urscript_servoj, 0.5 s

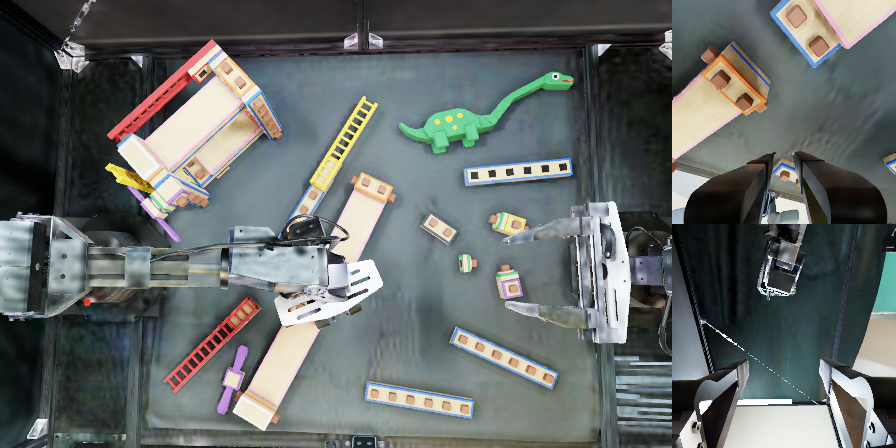R joints -1 -52 63 -2 -24 2, -7 -162 361, -2 98 20, -100 -2 0, 60. L joints 0 13 4 -18 69 -108, -71 42 129, -28 -7 -96, 39 -92 -4, 12. Camera -6 5 862, 10 6 -99, 0 -100 -6
servoj([-0.0115, -0.9078, 1.1042, -0.0264, -0.4156, 0.0363]) # right
rq_move(4) # right
servoj([0.0000, 0.2323, 0.0766, -0.3153, 1.1956, -1.8906]) # left
rq_move(204) # left

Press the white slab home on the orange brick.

rq_move(0) # right
servoj([-0.2062, 0.1885, 0.1242, -0.2200, 1.2086, -1.8496]) # left
